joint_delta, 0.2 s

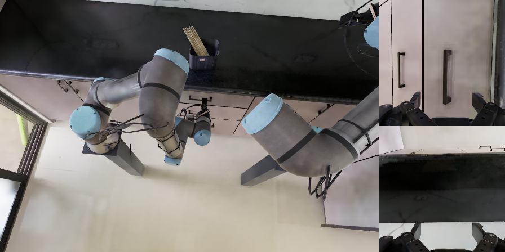R joints 44 -126 110 -96 -70 -40, 379 -516 426, 48 0 -88, 2 100 1, 87. L joints -9 -42 126 -161 -36 -15, 275 -24 -102, 82 -1 -57, 57 -1 82, 88. Camera -304 28 1054, 36 1 -93, 9 -100 2

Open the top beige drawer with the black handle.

R528510499495484540500 L510514497474502517460
